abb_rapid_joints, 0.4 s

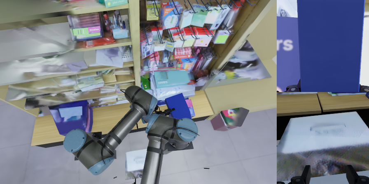R joints 71 -183 -80 -60 78 171, -247 -6 362, 82 -6 -57, -8 -100 0, 60. L joints -133 -185 -78 -93 -55 90, 306 -392 490, 22 -97 6, -5 5 100, 66. Camera -154 -39 1804, 47 -2 -88, -9 -100 -2
T_ROB_R: MoveAbsJ [71.3,-182.7,-80.0,-60.1,77.7,171.0], vmax, fine, tool0;
T_ROB_R: g_MoveTo 60.0;
T_ROB_L: MoveAbsJ [-133.4,-185.5,-78.2,-93.4,-54.9,90.1], vmax, fine, tool0;
T_ROB_L: g_MoveTo 66.4;

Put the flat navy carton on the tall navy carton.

T_ROB_R: g_MoveTo 60.2;
T_ROB_L: MoveAbsJ [-133.4,-185.5,-78.1,-94.1,-54.9,90.3], vmax, fine, tool0;
T_ROB_L: g_MoveTo 87.6;
